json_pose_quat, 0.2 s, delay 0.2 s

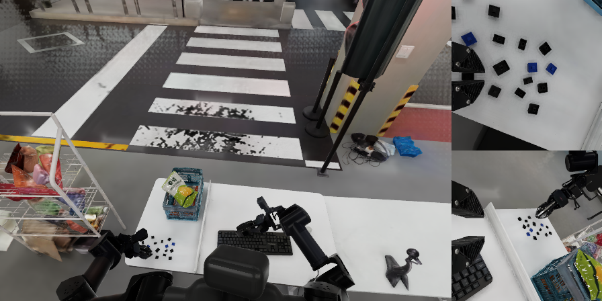R 405 -27 210, -15 84 -52, 86 -15 -49, 25. L 320 465 32, 13 -41 -90, -90 -44 7, 9. Camera -101 31 1332, 69 3 -72, 6 -100 2
{"right": {"position": [0.405, -0.027, 0.210], "rotation": [0.454, -0.734, -0.468, -0.190], "gripper": 0.025}, "left": {"position": [0.320, 0.465, 0.032], "rotation": [0.146, 0.831, -0.510, 0.167], "gripper": 0.009}}

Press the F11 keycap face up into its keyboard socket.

{"right": {"position": [0.401, -0.009, 0.211], "rotation": [0.492, -0.726, -0.441, -0.190], "gripper": 0.024}, "left": {"position": [0.332, 0.429, 0.060], "rotation": [0.232, 0.832, -0.459, 0.208], "gripper": 0.000}}
